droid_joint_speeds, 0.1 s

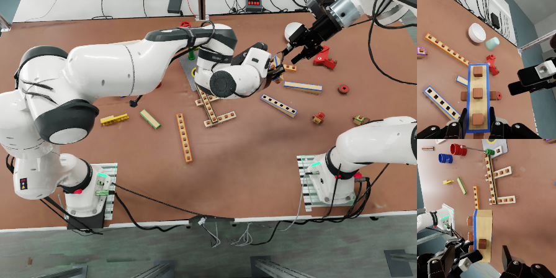R joints 13 -30 -5 -143 43 100 -12, 321 -303 375, -22 68 -70, 3 -71 -70, 67. L joints -82 25 14 -97 56 166 -132, 277 -254 336, 53 -62 -58, -5 -70 71, 32. Camera -257 11 1030, 39 -1 -92, -5 -100 -1

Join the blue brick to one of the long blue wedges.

[0.03, 0.03, 0.11, -0.11, 0.12, 0.16, -0.03, 0.26, 0.00, 0.00, 0.00, 0.00, 0.00, 0.00, 0.00, 1.00]
